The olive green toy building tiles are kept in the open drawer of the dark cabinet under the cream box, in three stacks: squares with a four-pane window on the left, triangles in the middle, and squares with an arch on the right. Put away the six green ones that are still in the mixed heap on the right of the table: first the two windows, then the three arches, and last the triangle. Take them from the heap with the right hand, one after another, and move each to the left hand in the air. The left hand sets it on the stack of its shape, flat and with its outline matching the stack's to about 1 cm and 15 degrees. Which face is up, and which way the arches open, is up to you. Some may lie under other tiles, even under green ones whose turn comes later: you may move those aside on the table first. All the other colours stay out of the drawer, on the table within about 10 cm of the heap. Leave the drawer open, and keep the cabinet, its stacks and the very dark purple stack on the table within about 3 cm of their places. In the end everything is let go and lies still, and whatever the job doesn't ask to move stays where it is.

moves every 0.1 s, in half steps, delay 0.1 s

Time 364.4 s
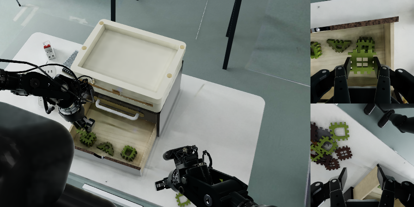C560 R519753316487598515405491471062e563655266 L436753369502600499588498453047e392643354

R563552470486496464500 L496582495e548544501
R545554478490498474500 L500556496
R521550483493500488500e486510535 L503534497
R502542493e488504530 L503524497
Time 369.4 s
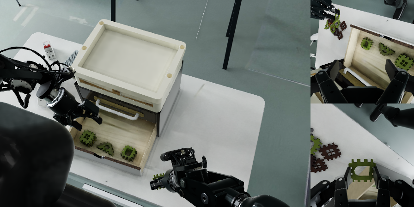C560 R504750323460588526411468469047e562654269 L453717356557580479582443506087e373626346

R434390546519502544490 L529428480472478472500
R437388543519502544490 L527426481472480472500
R447384540518502542490 L527424481470482471500
R447380535516500541490 L525424482468482472500
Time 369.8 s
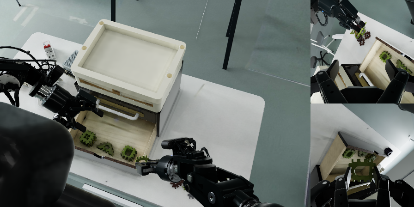C560 R488725332431563537427441464047e564651264 L460700351577557473563431535087e365626342

R454378532516500541490 L521424483469484473500
R456374530518498542490 L519422482469486473500
R464372524516498541490 L517422483467488474500e472512489
R470374522514500542490 L516422481465490475500e475516490
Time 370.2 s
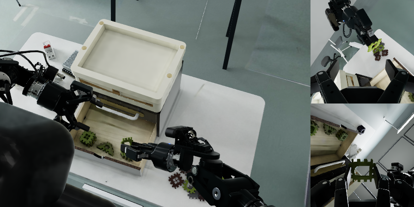C560 R480702336417538540446427458047e564650262 L464685347588537470547431555087e361626340

R476370520516498541490 L513422482465490475500
R480370514516498541490 L511424483465492475500
R487382511512498538490e502520493 L520442484471496481500
R491392505511496534490e500526496 L528458483479498484500
